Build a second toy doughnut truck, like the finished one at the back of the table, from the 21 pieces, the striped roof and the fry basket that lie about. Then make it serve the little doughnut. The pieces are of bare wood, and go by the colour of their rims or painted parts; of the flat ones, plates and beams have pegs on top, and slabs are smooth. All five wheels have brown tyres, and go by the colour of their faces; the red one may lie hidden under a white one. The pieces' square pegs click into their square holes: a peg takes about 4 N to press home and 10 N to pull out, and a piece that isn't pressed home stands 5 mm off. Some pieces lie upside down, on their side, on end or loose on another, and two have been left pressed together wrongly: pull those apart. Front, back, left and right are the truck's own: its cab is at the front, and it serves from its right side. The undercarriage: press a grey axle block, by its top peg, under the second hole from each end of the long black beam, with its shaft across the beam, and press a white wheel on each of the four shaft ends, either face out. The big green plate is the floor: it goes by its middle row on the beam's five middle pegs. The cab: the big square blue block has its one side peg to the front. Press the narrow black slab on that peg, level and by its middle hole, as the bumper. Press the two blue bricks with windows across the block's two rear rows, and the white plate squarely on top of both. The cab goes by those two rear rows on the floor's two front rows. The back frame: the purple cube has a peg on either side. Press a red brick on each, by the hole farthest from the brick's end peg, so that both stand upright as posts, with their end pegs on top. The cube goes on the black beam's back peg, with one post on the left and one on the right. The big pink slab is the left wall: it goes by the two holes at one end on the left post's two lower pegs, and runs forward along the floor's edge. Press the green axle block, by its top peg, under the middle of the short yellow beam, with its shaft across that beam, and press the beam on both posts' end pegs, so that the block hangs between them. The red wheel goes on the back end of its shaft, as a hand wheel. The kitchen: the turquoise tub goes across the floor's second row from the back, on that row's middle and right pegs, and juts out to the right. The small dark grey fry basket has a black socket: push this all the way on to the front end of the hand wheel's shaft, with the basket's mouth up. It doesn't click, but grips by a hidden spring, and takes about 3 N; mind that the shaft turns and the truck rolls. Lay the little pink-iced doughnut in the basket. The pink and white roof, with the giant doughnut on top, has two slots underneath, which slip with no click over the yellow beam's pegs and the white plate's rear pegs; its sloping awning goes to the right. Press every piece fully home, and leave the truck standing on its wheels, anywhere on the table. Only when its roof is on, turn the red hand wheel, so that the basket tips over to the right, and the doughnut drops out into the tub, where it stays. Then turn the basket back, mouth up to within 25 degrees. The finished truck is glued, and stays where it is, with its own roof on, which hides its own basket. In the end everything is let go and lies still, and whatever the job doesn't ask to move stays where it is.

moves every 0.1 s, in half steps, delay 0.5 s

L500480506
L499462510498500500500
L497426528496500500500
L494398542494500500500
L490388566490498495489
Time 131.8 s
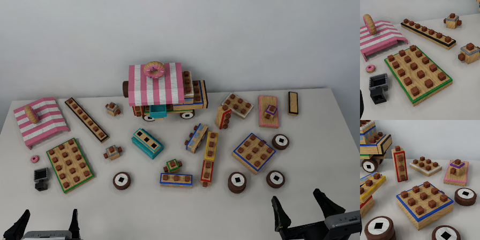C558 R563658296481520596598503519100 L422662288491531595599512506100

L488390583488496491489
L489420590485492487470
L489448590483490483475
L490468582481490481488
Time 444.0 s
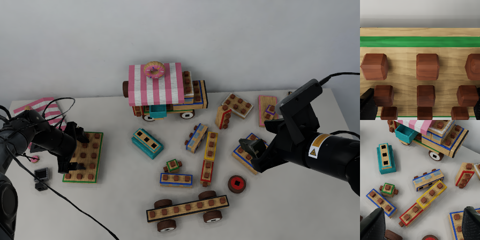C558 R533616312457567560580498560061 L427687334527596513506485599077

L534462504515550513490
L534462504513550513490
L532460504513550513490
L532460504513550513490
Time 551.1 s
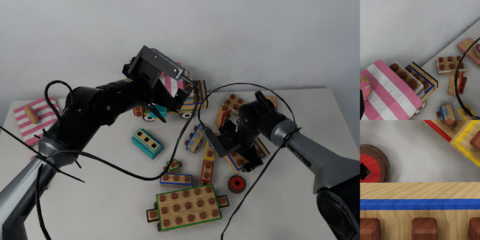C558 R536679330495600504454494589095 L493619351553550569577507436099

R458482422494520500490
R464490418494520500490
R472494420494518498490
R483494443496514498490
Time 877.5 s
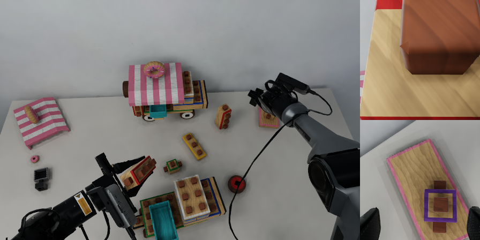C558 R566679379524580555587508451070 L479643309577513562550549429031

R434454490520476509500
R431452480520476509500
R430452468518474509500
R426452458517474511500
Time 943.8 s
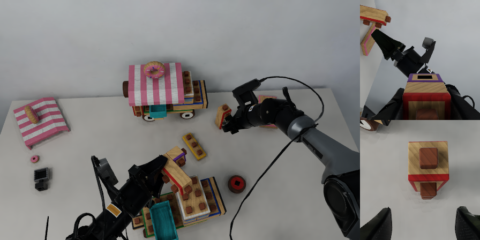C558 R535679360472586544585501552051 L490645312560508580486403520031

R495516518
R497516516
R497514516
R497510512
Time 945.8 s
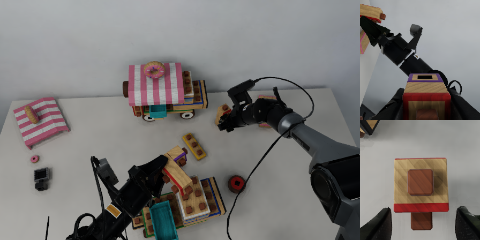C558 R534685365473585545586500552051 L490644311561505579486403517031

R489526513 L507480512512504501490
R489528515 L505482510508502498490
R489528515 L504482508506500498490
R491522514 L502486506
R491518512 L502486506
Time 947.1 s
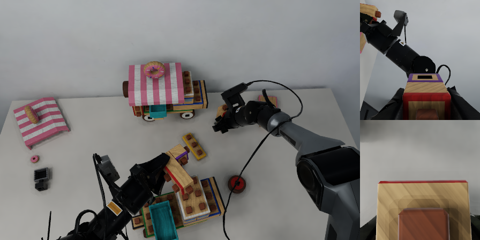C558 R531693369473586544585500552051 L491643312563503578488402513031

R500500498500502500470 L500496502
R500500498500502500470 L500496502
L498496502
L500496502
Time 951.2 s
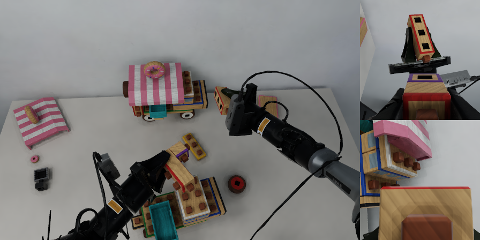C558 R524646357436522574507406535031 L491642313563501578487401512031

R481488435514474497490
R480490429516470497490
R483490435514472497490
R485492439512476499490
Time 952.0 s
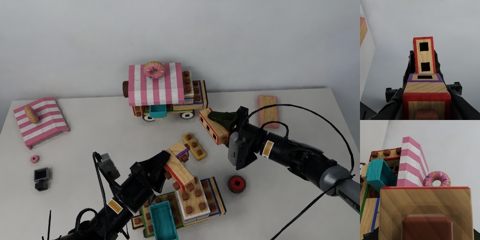C558 R515643335415516550493402519031 L491642313563501578487401512031

R495496482504496500490
R495496486
R493496486504498500490
R491496487
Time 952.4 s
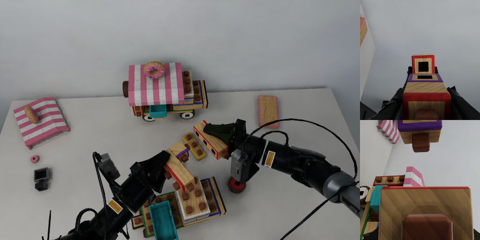C558 R512642327410515541490401514031 L491642313563501578487401512031

R494496494
R492496494
R492496496
R496498500
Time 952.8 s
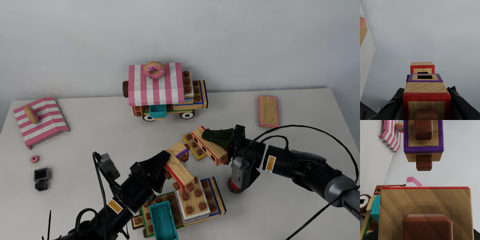C558 R511643323409515538489401512031 L491642313563501578487401512031

R502498506
R504500508
R506500508
R506500508
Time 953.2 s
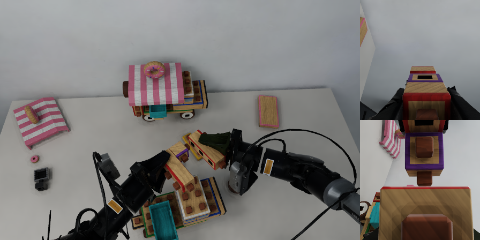C558 R509642321408514536489401511031 L491642313563501578487401512031

R506500508
R506500508
R506500508
R506500508
R504500506
R504500504
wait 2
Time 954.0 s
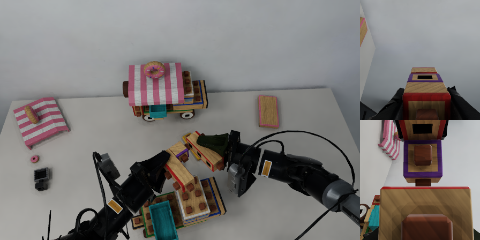C558 R509642321408514536490401511031 L491642313563501578487401512031

hold
R498500500
R494500498
R492500498
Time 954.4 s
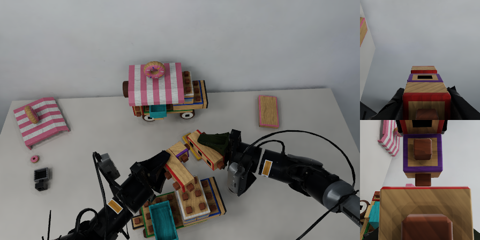C558 R509642321409514538490401511031 L491642313563501578487401512031

R492500496500498502490
R494500498
hold
R496500498
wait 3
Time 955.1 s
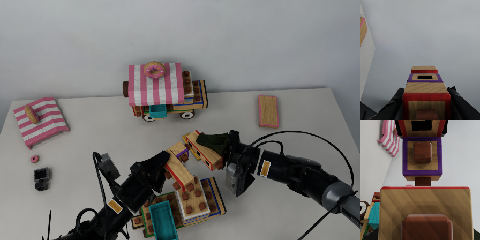C558 R508642321409514538490401511031 L491642313563501578487401512031

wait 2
R496500496
R496500496
R496500496
R496500496
R496500496
R496500496500498500490
R496500496
R494500494
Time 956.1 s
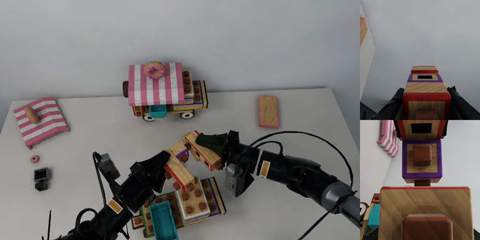C558 R508642321408513538490401511031 L491642313563501578487401512031

R494500494500496500490
R500500500500500500490
R500500500
hold
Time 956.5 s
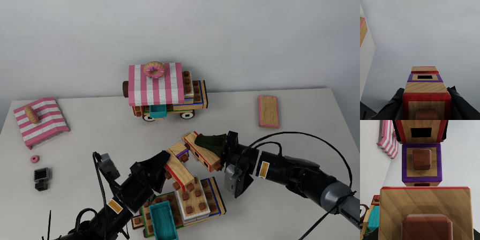C558 R507642320408513537490401511031 L491642313563501578487402512031

hold
hold
R500500500
R498500498 L500502500
R493498490502496500490 L502498500
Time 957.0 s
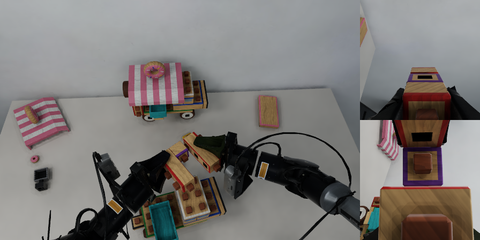C558 R507642320408513537490401511031 L491642313563501578487402512031

R487496481502494500490 L504496502502502498490
R483494473502490502490 L506494502
R478492467502488502490 L508490502
R474490457504482504490 L512488501504504498490
R469486446506478504490 L514484501504504498490
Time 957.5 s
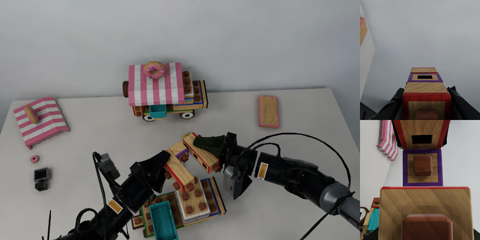C558 R506642319408513537491401511031 L491642313563501578487402512031

R469486442506476506490 L514484503504504496490
R463484434504472508490 L516482503504504496490
R465482434504472508490 L516480503506504496490
R465482436502472508490 L516480503504504496490
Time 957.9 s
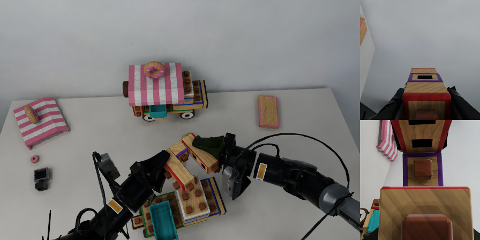C558 R505642319408513537491401511031 L491642313563501578487402512031

R473486448502480506490 L512486501504504496490
R478488461500484504490 L508490500502502496490
R482490469500488504490 L506492500
R485492473498490504490 L504494500
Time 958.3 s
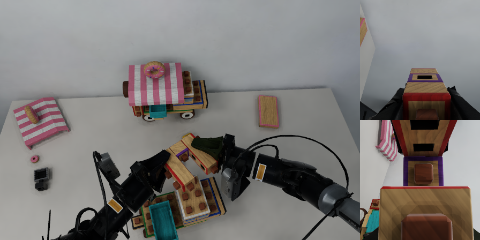C558 R505642319408512537491401510031 L491642313563501578488401512031

R485494475498490502490 L504494500
R487496479498492502490 L504494500500502498490
R491496483498494502490 L504496498
R493498488498496500490 L502498498
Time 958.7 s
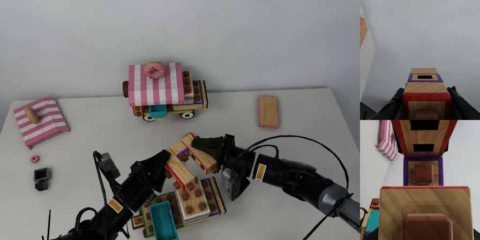C558 R505642319408513537490401510031 L491642313563502578488401512031

R496498492 L500500498
R498500496498500500490 L500502498500500498490
hold
R498500496
R498500496
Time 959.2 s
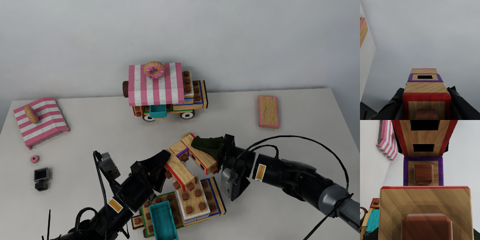C558 R505642319408513538490401510031 L491642313563502578488401512031

R498500496
R498500496
R498500496
R498500496
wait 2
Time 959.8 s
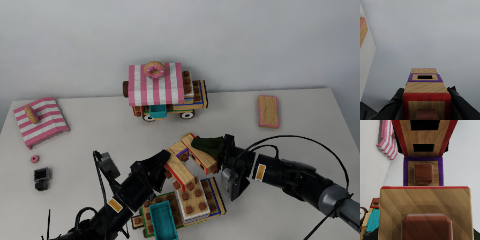C558 R505642319408513538490401510031 L491642314563502578488401512031

hold
hold
R498500498498498500514
R498500498498498500511
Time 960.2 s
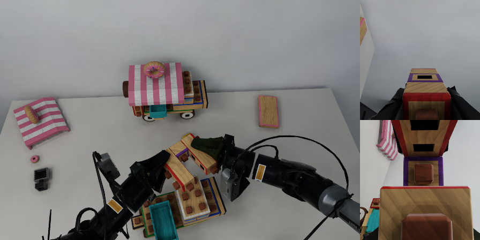C558 R505642319408513538490401510031 L491642313563501578487402512031

R498500498498498500509
hold
R504498502
R504496504
R504496504
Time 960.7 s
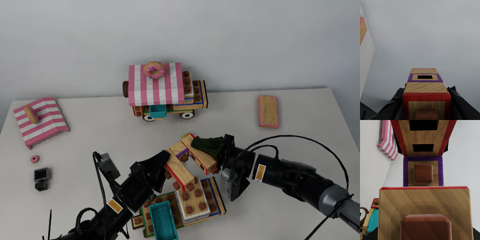C558 R505642318408514537490401512041 L491642313563501578487402512031

R504498504
R504496506
R504496506
R510496505506502498500
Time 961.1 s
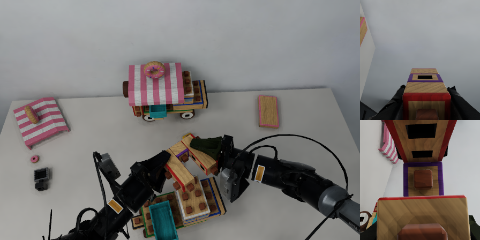C558 R505642318408514536490401513041 L491642313563501578487402512031

R518496503508502498500
R528496497508502498500
R538496494506500498500
R538496492
R534496492
R526498493
R522498497
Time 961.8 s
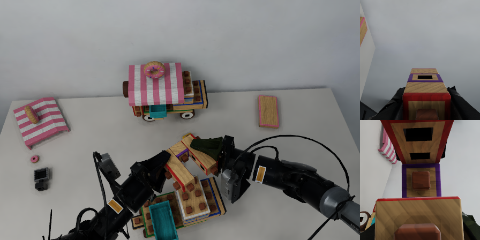C558 R506642317408513537490401512041 L491642313563501578487402512031

R517504511496506500506 L478494497498496500490
R515510523488510499506 L458490492498492500490
R516518535482514499515 L433490484496488502490
R520522547478516497512 L417496480494484504490
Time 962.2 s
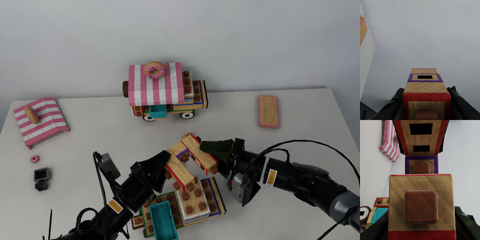C558 R511641315408513536490401511041 L491642313563501578487402512031

R521526555476518497506 L411500477494484504490
R523526557474520497513 L411508471494484506490
R523528557474522497513 L414514467496484508490
R525528557474522497506 L418520464495484510490
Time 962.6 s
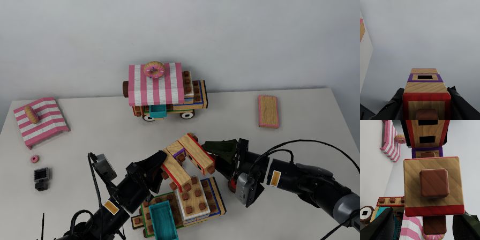C558 R512642315408514537492402516053 L487640312561500579486402511031

R522522545482516497500 L443518473497488510490
R525526551478520497513 L447522473503490520490
R529532560472524499512 L445524471510490533490
R534538572466530498507 L455524476516492543490
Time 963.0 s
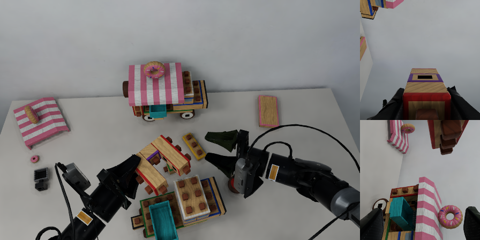C558 R514645321411520542494405532070 L472639308553502585485402512031

R540540574464532500500 L475522483517498549490
R542542574466534500500 L491512489519502549490
R544542572466536502500 L498508494522504547490
R546540573466536502500 L500506494522504547490
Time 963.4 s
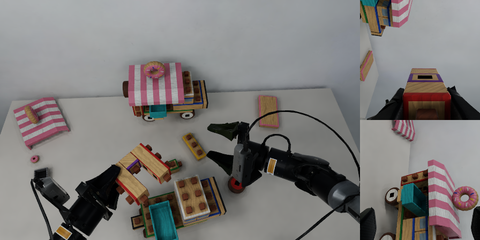C558 R516648327415526546498411545082 L462641303547504588491401509031

R548538573468538502500 L500504496524504547490
R550538571468538504500 L500502496524504547490
R553538567470538504500 L500504496523504549490
R555540567470540504500 L502504496523504549490
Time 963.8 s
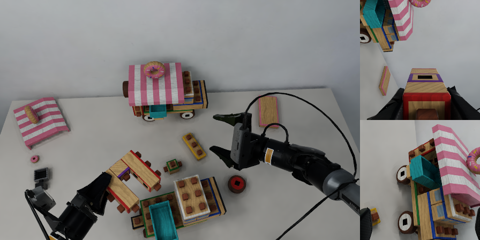C558 R520654336423535553508422562083 L459642301546505589516401498031

R555538565472540504500 L500504496523504549490
R555538565474540507500 L500502496524502547490
R557536563474540507500 L500502496524504547490
R557536561476542509500 L500502496524502547490
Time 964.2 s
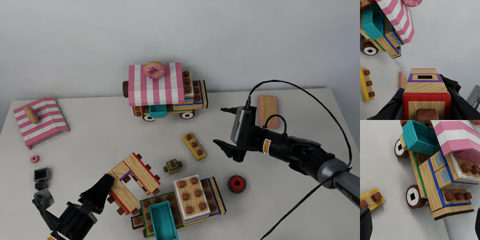C558 R525660345432543559524437573083 L459642301547505588538409485031

R559534559475542511500 L502502496524504545490
R559532557477542511500 L500502498524504547490
R557530559477542513500 L500502498524504545490
R555530557479542515500 L500500496524504547490
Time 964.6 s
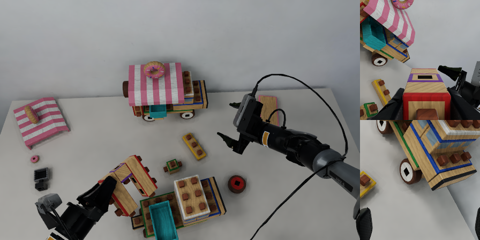C558 R530665353442550564543451576083 L459642300547505588559424472031

R553530555479540517500 L500500496526504547490
R553530553481540517500 L500500498526502547490
R553528553481542519500 L500500498526502547490
R553528551481540517500 L500500498526502547490
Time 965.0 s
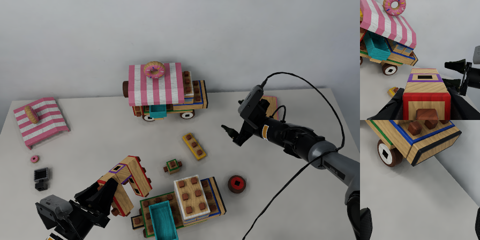C558 R537670361453556568565469570083 L460642300549505587575447461031

R555528549483542519500 L498500498524502545490
R566530548485544513500 L500500498524502543490
R576532544486544505500 L500500498524502543490
R592532539488548495500 L500500498524504545490
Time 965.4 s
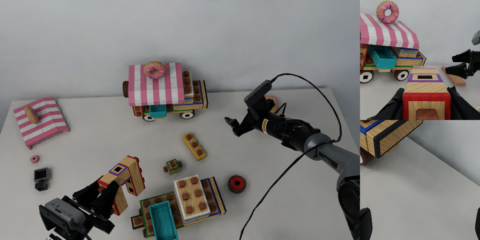C558 R541675368461559570581486557083 L460642300549505587585474453031

R604530532491548485500 L500500498524504545490
R585522521495532482500 L500502498516502533490
R591518515495534480500 L500500500516502533490
R599516513495536478500 L498500500518502535490
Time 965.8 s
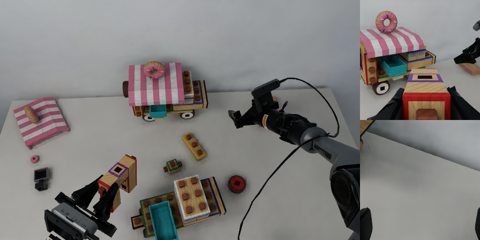C558 R546679373469562572591499541083 L460642299550505587587497451031

R583510512497528480500 L498498500515500527490
R588510511497532482500 L498496500516502529490
R584510508497534484500 L498498500516500531490
R580508508497532486500 L498498500514500529490
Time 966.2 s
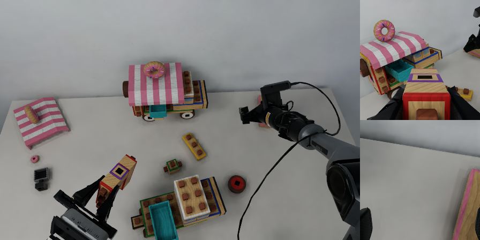C558 R557683376487567573597496522083 L460642299551506586584520449031

R555510519500528500500 L498498500518502533490
R531512526503522512500 L498498500518502533490
R519510525503516516500 L498496500515502527490
R515510523503510512500 L498496500517502527490
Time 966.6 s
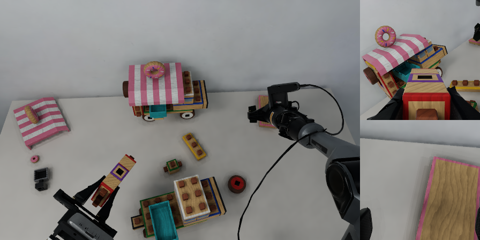C558 R566685377503569572599490506083 L460642299551507586579537450031

R515510523504506506500 L498496502515500525490
R513510525504506506500 L498496502515500525490
R515508523502506504500 L498496502513500523490
R517508521 L498496502513500525490
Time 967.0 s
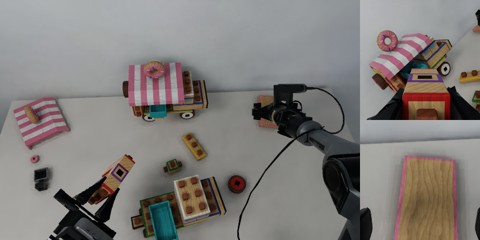C558 R571687379509570571600495492083 L460643298552508585570554453031

R519508521 L498498500514502529490
R521510517 L500496500515502527490
R519506513 L500496500511502519490
R519502511 L500494500507500510490
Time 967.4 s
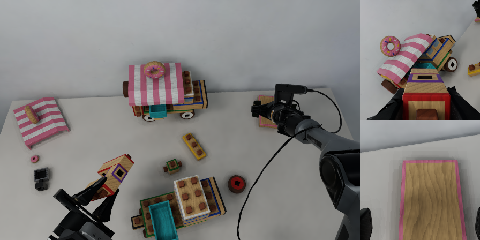C558 R570689382508570571599501489083 L460643298551508586562566457031

R518498509 L498494502
R518498509 L498494502
R518498509 L498494502
R520498509 L500494500
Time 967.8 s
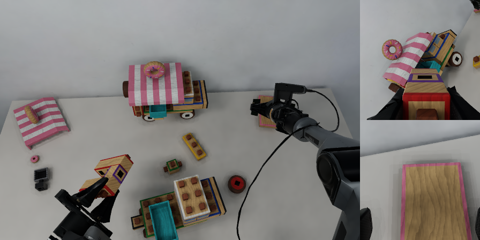C558 R570690384508570571599502487083 L460643298552509585551576461031

R518498509 L500496500
R518500509 L500496500
R520500507 L498496502
R518500507 L498496502
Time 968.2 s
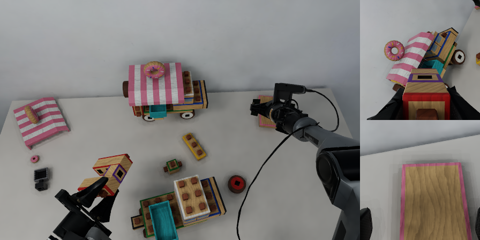C558 R570690384508570571599502487083 L460643298551509586550578462031

R518498507 L498496502
R518500507
R518500507 L498496502
R520498507 L498496502
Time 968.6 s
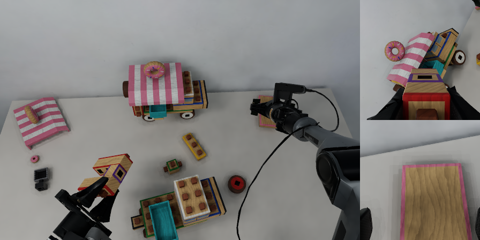C558 R570690384508570571599502487083 L460643298551508586550578462031

R518500507 L498494502
R518500507 L498496502
R520500507 L498496502
R518500507 L498494502
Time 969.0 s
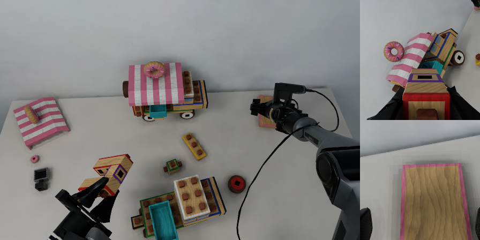C558 R570690384508570571599502487083 L460643298551509585550578462031

R518500507 L498494502
R518500507 L498496502
R518500507 L498494502
R520500507 L498494502
R516500507 L498496502
R510498505 L498494502
R506498504 L498494502
R506498502 L498496502507500514490
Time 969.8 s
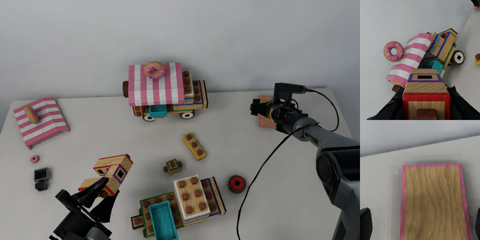C558 R570690384508570571599502487083 L460643298551509585550578462031

R506498502 L498498500515502527490
R506498502 L498498500522504539490
R506498502 L496498500524504545490
R506498502 L496500502526504545490
